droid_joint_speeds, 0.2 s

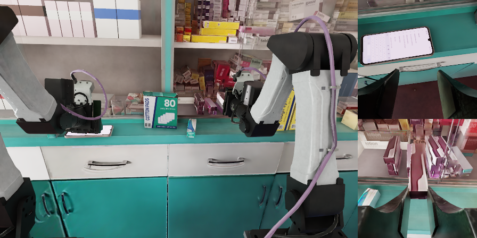R joints 4 113 39 74 0 0, 491 -240 102, 100 6 0, 6 -100 0, 24. L joints -2 90 28 41 5 3, 399 246 59, 92 -11 -37, -12 -99 -1, 58. Camera -250 8 406, 89 -8 -44, -7 -100 3

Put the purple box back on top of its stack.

[0.01, 0.36, 0.66, -0.34, 0.03, 0.02, 0.80, -0.52, 0.05, 0.07, -0.03, -0.40, -0.15, 0.34]
